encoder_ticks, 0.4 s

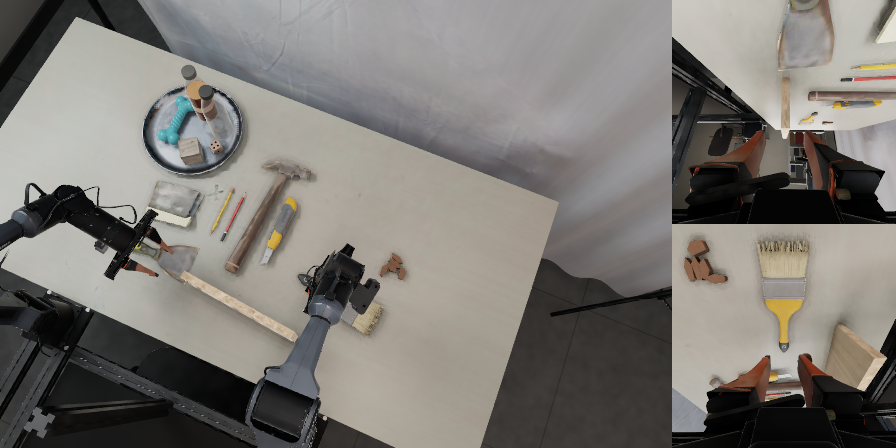R joints -5 96 -65 14 64 95, 302 -240 123, 3 19 -98, -99 16 0, 36. L joints -8 87 -40 -59 66 -57, 204 104 134, -8 -76 -64, 100 -10 0, 50. Camera 117 -346 1242, 27 12 -96, 40 -92 0
1990,3145,1313,2206,2775,3132,36,1955,3034,1592,1382,2797,1405,50

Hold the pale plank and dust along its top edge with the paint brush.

done
